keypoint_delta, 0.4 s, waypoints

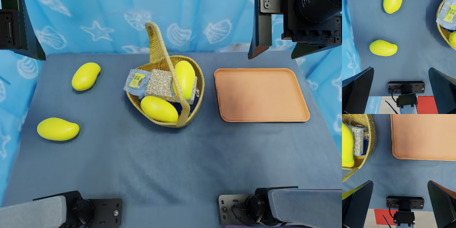R 208 281 256, -6 92 39, 100 4 4, 87. L -270 245 218, 1 88 47, 100 -2 2, 87. Camera 558, 1 92 39, 100 -1 0

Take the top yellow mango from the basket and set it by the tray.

R373585575477500455474526445
